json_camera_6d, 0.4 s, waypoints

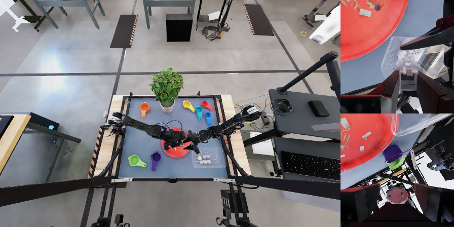R 103 236 878, -87 45 20, 11 57 -81, 52. L 78 223 864, 68 46 57, 72 -58 -38, 17. Camera 1035, 0 -43 -90
{"right": {"position": [0.103, 0.236, 0.878], "rotation": [0.484, 0.687, 0.543, 0.106, 0.570, -0.815], "gripper": 0.052}, "left": {"position": [0.078, 0.223, 0.864], "rotation": [-0.156, -0.671, 0.725, 0.718, -0.581, -0.384], "gripper": 0.017}}

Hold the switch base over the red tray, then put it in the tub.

{"right": {"position": [0.103, 0.236, 0.878], "rotation": [0.482, 0.688, 0.543, 0.105, 0.570, -0.815], "gripper": 0.052}, "left": {"position": [0.084, 0.226, 0.868], "rotation": [-0.155, -0.671, 0.725, 0.715, -0.582, -0.387], "gripper": 0.000}}
